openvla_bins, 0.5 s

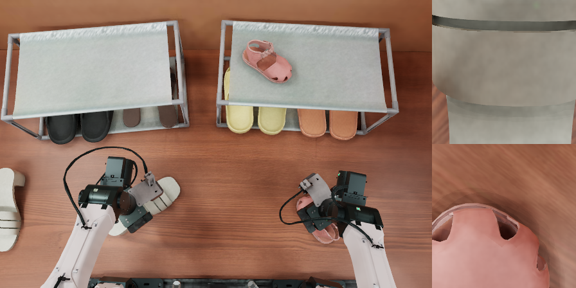R 284 179 901, -8 9 99, 84 -52 12, 92. L -230 176 886, 0 26 97, 61 77 -21, 87. Camera 969, 0 -28 -96

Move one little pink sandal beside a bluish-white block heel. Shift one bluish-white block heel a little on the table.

127 131 142 128 128 127 255 128 132 142 128 128 128 239
